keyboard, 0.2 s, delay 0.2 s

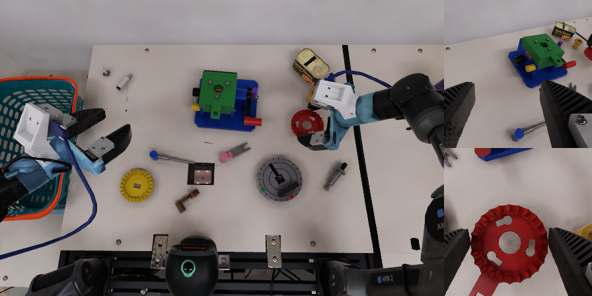R 214 620 253, -47 87 17, 37 2 93, 83. L -227 491 201, 56 44 70, 82 -19 -54, 66. Camera 685, -1 96 29, 100 1 0

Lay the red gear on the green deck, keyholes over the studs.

R> a29 r28 w12 e2 x40
